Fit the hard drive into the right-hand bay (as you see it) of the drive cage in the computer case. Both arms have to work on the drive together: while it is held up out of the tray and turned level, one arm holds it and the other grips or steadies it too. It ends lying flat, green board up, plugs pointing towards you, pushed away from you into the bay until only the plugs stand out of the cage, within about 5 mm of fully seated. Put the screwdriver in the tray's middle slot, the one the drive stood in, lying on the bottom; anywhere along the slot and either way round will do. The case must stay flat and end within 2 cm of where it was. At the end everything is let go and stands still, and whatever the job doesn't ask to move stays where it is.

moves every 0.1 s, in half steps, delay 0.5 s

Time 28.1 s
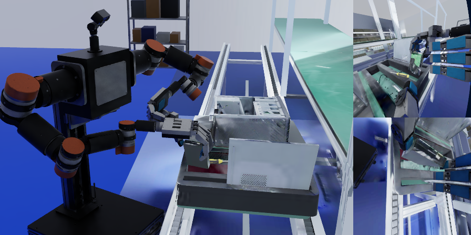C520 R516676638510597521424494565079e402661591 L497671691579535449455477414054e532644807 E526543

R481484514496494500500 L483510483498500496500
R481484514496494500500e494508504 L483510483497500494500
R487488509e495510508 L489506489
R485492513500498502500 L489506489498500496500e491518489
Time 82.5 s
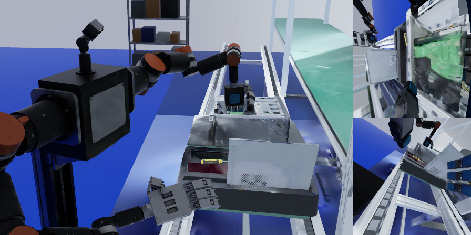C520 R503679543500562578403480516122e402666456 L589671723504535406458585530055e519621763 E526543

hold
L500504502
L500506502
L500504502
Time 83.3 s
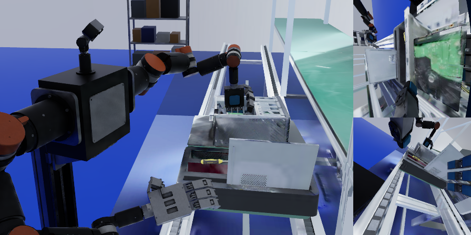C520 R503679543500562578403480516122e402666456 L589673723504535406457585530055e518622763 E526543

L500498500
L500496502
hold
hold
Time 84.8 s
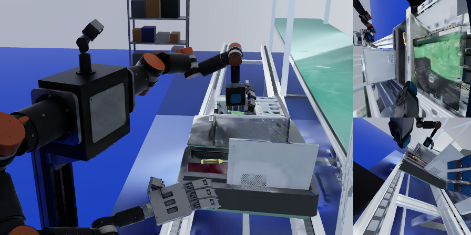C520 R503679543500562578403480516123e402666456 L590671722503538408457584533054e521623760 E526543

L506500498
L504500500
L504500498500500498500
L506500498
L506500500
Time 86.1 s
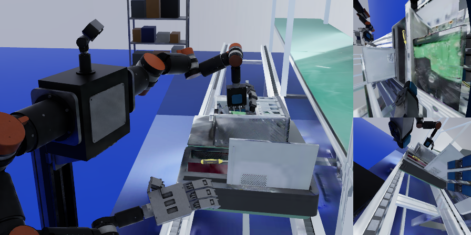C520 R503679543500562578403480516123e402666456 L593671722505538408459585533054e522623759 E526543

L504500498
L504500498500500498500
L506498500
L506500500
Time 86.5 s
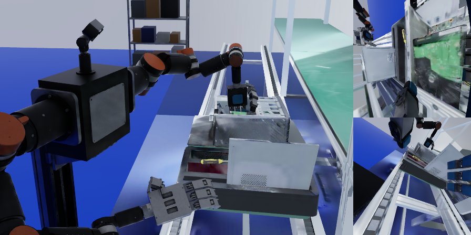C520 R503679543500562578403480516123e402666456 L593671722505538408460585533054e522623759 E526543

L506500498498500498500
L504498498
L504498500
L506500500500500498500
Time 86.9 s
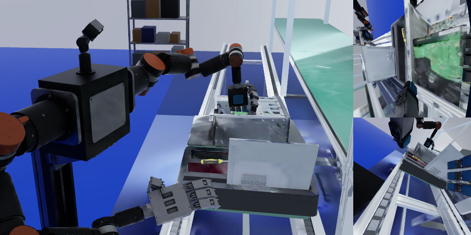C520 R503679543500562578403480516123e402666456 L594671722506538408461586533054e522623759 E526543

L504500498
L504500500
L506498500
L506498498500500498500
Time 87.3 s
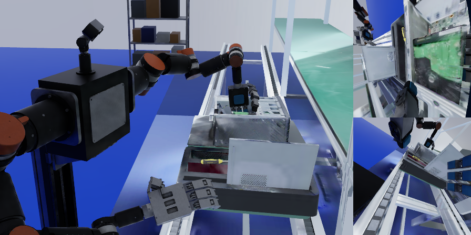C520 R503679543500562578403480516123e402666456 L595671722506538408461586532054e522623759 E526543

L504500498
L504500500
L506498500
L506498498500500498500
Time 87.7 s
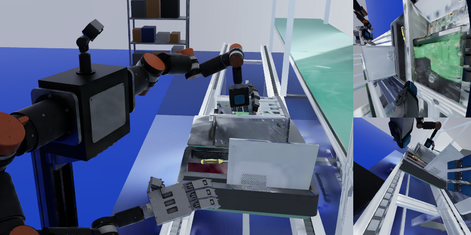C520 R503679543500562578403480516123e402666456 L596671722506537408462587533054e522624758 E526543

L504500498
L504500500
L504500500
L506498498
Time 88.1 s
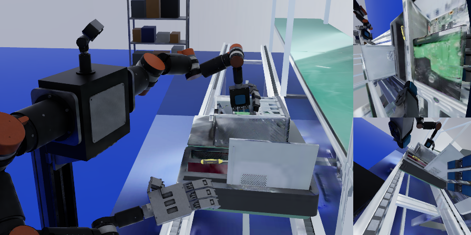C520 R503679543500562578403480516123e402666456 L597671721507537408463587533054e523624758 E526543

L506498498
L506500498
L504500498500500498500
L504498498
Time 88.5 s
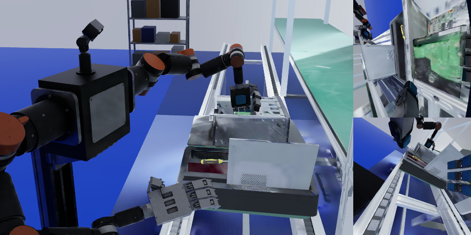C520 R503679543500562578403480516123e402666456 L598671721507538408463587533054e523624757 E526543

L504500500
L506500500
L506498500
L506498498
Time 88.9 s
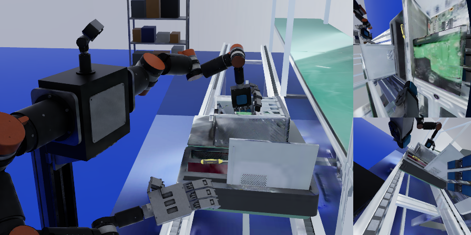C520 R503679543500562578403480516123e402666456 L599671721507537408464587533055e524624757 E526543

L506500498
L504500498
L504498498
L506498498
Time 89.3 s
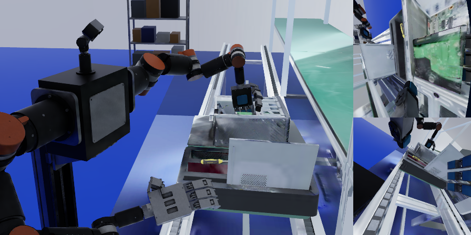C520 R503679543500562578403480516123e402666456 L600671721507538408464587533055e524624756 E526543

L506498498
L506500500
L506500500
L504498498
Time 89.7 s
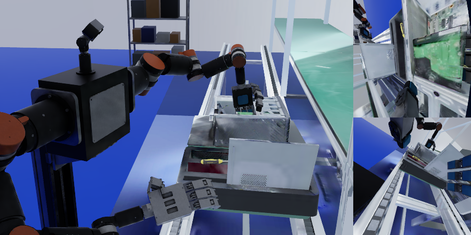C520 R503679543500562578403480516123e402666456 L601671721507538408464587533054e524625755 E526543

L504498498
L506500498
L500500500
L500500500
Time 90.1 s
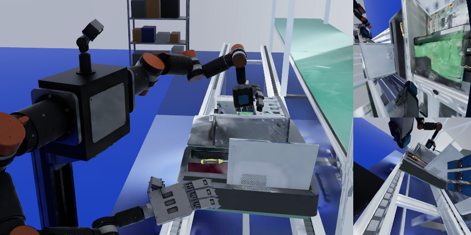C520 R503679543500562578403480516123e403666456 L602671721507538408464587533054e525625755 E526543

L502502500
hold
hold
hold
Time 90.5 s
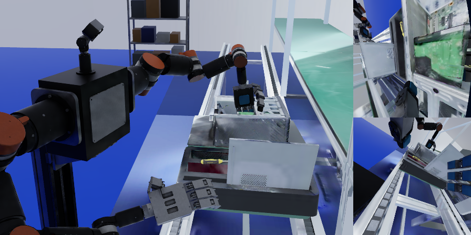C520 R503679544500562578403480516123e403666456 L602671721508537408464588532055e525625754 E526543

L502498500
L504498500498498500500
L504496500496498500500
hold
L502498500
L504500500500498500500
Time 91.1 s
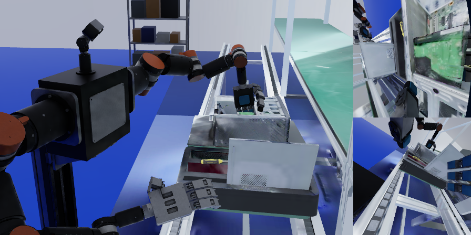C520 R503679543500562578403480516123e403666456 L603671721507538408464587533054e525625754 E526543

L506500500
L506500500500498502500
L506498500
L504498498
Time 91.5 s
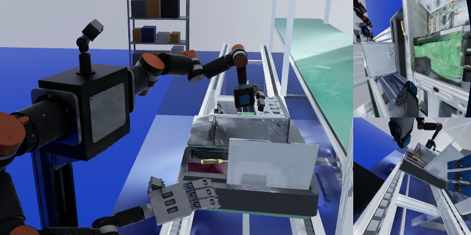C520 R503679543500562578403480516123e403666456 L603671721508536407464588531054e526625754 E526543

L504500500500496502500
L504500502e508510486
L504500500500496502500e508512486
L506502500
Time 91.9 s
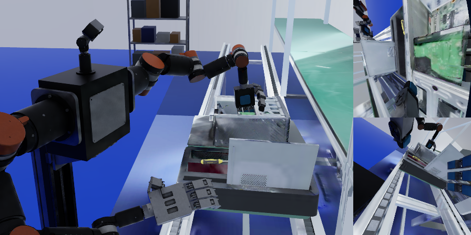C520 R503679544500562578403480516123e403666456 L604671721509536407463588530054e527625752 E526543

L506500500500496502500
L504500500500496504500
hold
L504498500500498500500
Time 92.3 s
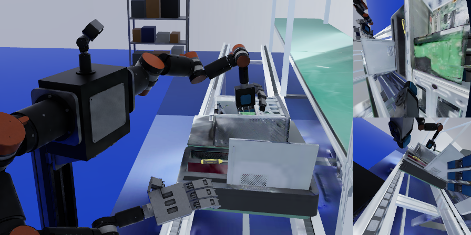C520 R503679544500562578403480516123e403666456 L605671722511536408460587529055e528626750 E526543

L504500502500496500500
L504500502500496502500
L504500502500496502500
L504498500500496502500e506510486
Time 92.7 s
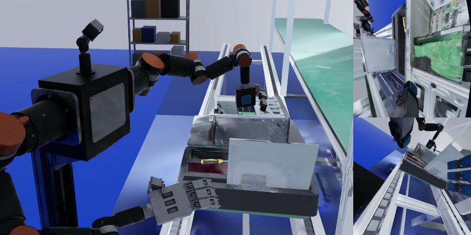C520 R503679543500562578403480516123e403666456 L606671722513536408458586528054e529626748 E526543

L504500502500496502500e508510486
hold
L502500500500496500500
L504500502
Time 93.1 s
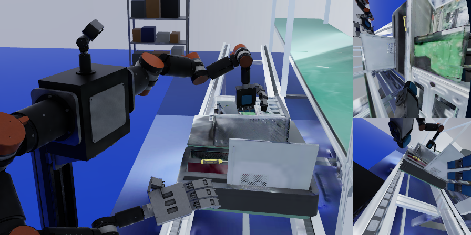C520 R503679544500562578403480516123e403666456 L607671722515537408457586527054e530626747 E526543

L504500502500496502500
L504500502
L504500500500496502500
L504500502
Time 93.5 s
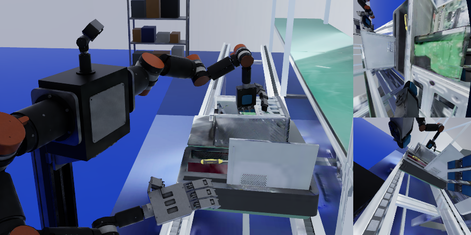C520 R503679543500562578403480516123e403666456 L608671722518537409456586526054e531627745 E526543

hold
Le504510492
Le502512492
hold
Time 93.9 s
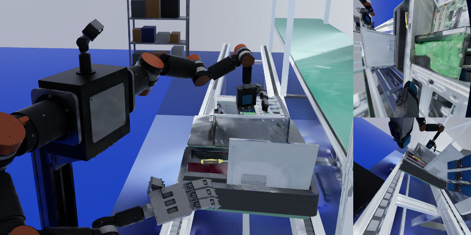C520 R503679543500562578403480516123e403666456 L608671723520537409454585525054e532627744 E526543

hold
hold
hold
hold
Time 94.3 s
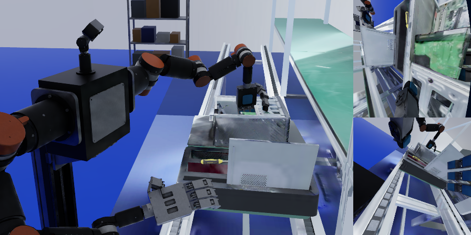C520 R503679543500562578403480516123e403666456 L609671723520537409454585524054e532627743 E526543

hold
hold
hold
L502500500500498514500
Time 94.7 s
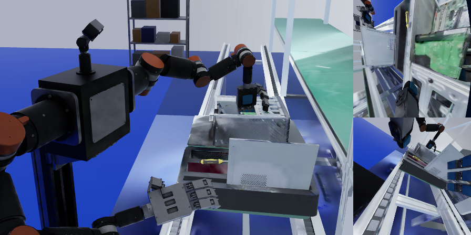C520 R503679543500562578403480516123e403666456 L609671723520537409454585524054e532627742 E526543

L504500500501496528500
L504494494499498520500
L502492488496500506500
L502498496e504502490
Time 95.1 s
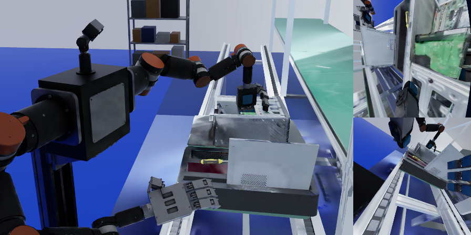C520 R503679543500562578403480516123e403666456 L609671723520537409454585524054e534625739 E526543

Le502508496
hold
hold
hold
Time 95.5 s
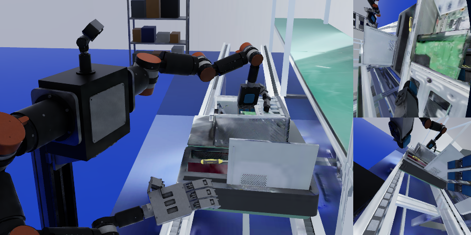C520 R503679543500562578403480516123e402666456 L609671723516539409442578524055e538617730 E526543

hold
hold
hold
hold
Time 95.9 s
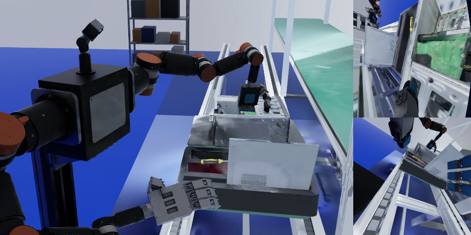C520 R503679543500562578403480516123e402666456 L609672723516539409442578523055e538617730 E526543

hold
hold
hold
hold
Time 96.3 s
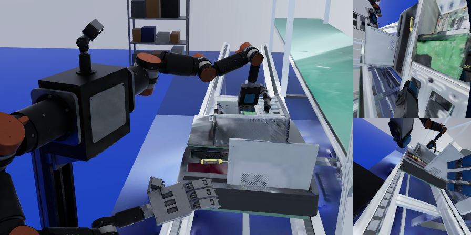C520 R503679543500562578403480516123e402666456 L609672723516539409442578523055e538617730 E526543

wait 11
L496498500
L492498500
L490500502
L490500502
L490500502502502502505e502526498
L490500502502502502505e502528496
L492502498498500500505
L490500500
L490500502500500500505
